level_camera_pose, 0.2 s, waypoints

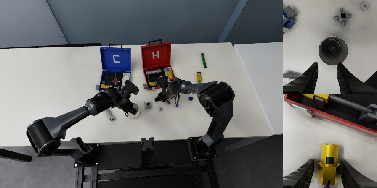R 141 904 461, -12 97 23, 88 -1 48, 42. L -68 788 352, 21 96 20, 72 -1 -70, 30. Camera 922, 0 88 47, 100 0 0
R535726365488597523588499548042 L483697338521596520572499430030

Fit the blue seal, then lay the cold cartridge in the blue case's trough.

R537726364475583550589500545041 L483697338522595521572499430030
